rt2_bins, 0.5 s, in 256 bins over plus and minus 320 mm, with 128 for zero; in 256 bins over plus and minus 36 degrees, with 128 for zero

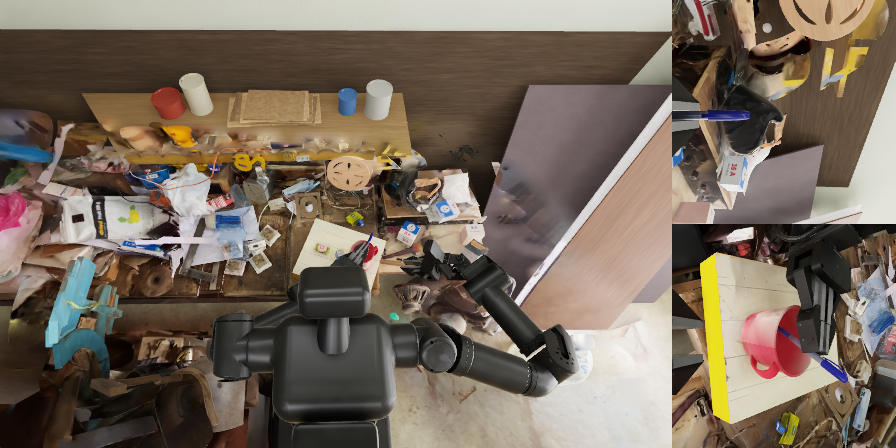R 324 -269 163, 31 70 -64, 91 -41 -1, 20. L 394 -124 168, 77 -63 7, -64 -77 2, 7. Camera -149 12 1321, 49 -3 -87, -2 -100 2

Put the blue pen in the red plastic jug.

0 128 128 128 128 128 128 207 128 128 122 128 128 128 255
